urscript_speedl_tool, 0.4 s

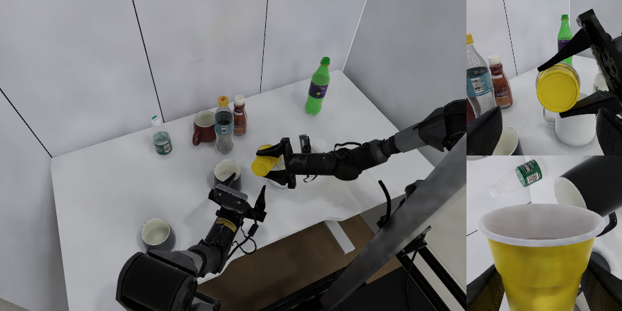R 85 738 517, -90 35 26, 21 86 -46, 59. L 37 716 436, 40 12 91, 91 8 -41, 76. Camera 921, 0 81 59, 100 0 0

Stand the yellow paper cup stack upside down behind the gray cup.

speedl(in_tool([0.000, 0.000, 0.000, 0.00, 0.00, 0.00]), a=5) # right
rq_move(109) # right
speedl(in_tool([0.003, 0.020, 0.055, -0.07, 0.00, 0.02]), a=5) # left
rq_move(60) # left
